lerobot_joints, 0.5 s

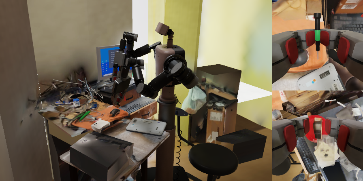R joints -28 72 -133 121 67 -126 -127, 401 -317 244, 21 10 -97, 41 -91 -1, 46. L joints -133 -116 156 -86 -25 97 -34, 409 -50 147, 21 -39 -90, -76 -64 10, 13. Camera 440 1775 919, -10 -93 -34, -99 10 0
{"right_j1.pos": -27.6, "right_j2.pos": 71.6, "right_j3.pos": -133.4, "right_j4.pos": 120.6, "right_j5.pos": 67.2, "right_j6.pos": -126.2, "right_j7.pos": -127.5, "right_grip.pos": 43, "left_j1.pos": -132.9, "left_j2.pos": -115.8, "left_j3.pos": 155.5, "left_j4.pos": -85.6, "left_j5.pos": -25.0, "left_j6.pos": 96.6, "left_j7.pos": -34.1, "left_grip.pos": 12}

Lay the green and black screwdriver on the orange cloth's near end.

{"right_j1.pos": -27.6, "right_j2.pos": 71.6, "right_j3.pos": -133.4, "right_j4.pos": 120.6, "right_j5.pos": 67.2, "right_j6.pos": -126.2, "right_j7.pos": -127.5, "right_grip.pos": 43, "left_j1.pos": -132.0, "left_j2.pos": -115.7, "left_j3.pos": 156.1, "left_j4.pos": -86.4, "left_j5.pos": -24.0, "left_j6.pos": 96.4, "left_j7.pos": -34.4, "left_grip.pos": 12}
